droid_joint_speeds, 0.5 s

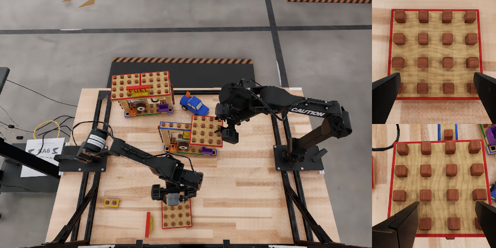R joints -10 84 88 -61 -4 -4, 54 -103 279, 3 54 -84, 100 -9 -2, 53. L joints -17 121 87 -45 27 67, -197 65 64, -47 -3 -88, -7 100 0, 70. Camera -296 6 1050, 42 1 -91, 0 -100 -1

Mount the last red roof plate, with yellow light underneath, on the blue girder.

[-0.66, 0.64, 1.34, -0.79, -0.35, -0.56, 0.35, 0.00, 0.00, 0.00, 0.00, 0.00, 0.00, 0.12]
